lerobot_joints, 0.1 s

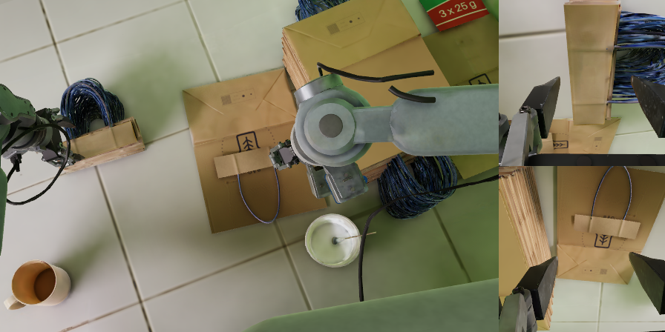R joints 5 52 -69 112 -46 22 -70, 378 -75 251, 20 5 -98, -26 97 -1, 65. L joints 40 -54 -7 -67 -148 -8 -71, 499 321 125, 14 -24 -96, 98 16 10, 63. Camera 109 51 1201, 26 -4 -96, -16 -99 0
{"right_j1.pos": 4.9, "right_j2.pos": 51.6, "right_j3.pos": -69.0, "right_j4.pos": 112.4, "right_j5.pos": -45.5, "right_j6.pos": 21.5, "right_j7.pos": -70.3, "right_grip.pos": 64, "left_j1.pos": 39.9, "left_j2.pos": -53.6, "left_j3.pos": -6.7, "left_j4.pos": -67.2, "left_j5.pos": -148.2, "left_j6.pos": -8.4, "left_j7.pos": -70.9, "left_grip.pos": 62}

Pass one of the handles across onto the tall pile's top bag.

{"right_j1.pos": 4.9, "right_j2.pos": 51.6, "right_j3.pos": -69.0, "right_j4.pos": 112.4, "right_j5.pos": -45.5, "right_j6.pos": 21.5, "right_j7.pos": -70.2, "right_grip.pos": 65, "left_j1.pos": 39.8, "left_j2.pos": -54.0, "left_j3.pos": -6.5, "left_j4.pos": -66.5, "left_j5.pos": -148.0, "left_j6.pos": -8.1, "left_j7.pos": -70.4, "left_grip.pos": 63}
